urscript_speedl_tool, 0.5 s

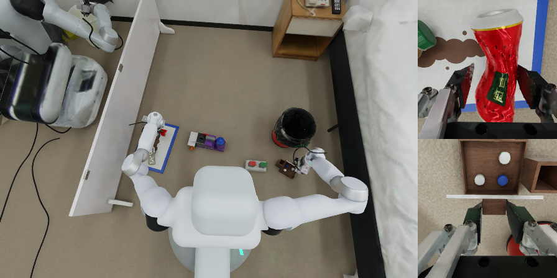R 628 1377 280, 5 100 8, -84 0 54, 29. L -379 1406 544, -16 98 12, 30 -7 95, 53. Camera 1491, 0 95 32, 100 0 0

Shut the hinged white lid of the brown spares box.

speedl(in_tool([0.000, 0.001, 0.000, 0.00, 0.00, 0.00]), a=5) # right
rq_move(190) # right
speedl(in_tool([0.000, 0.000, 0.000, 0.00, 0.00, 0.00]), a=5) # left
rq_move(224) # left
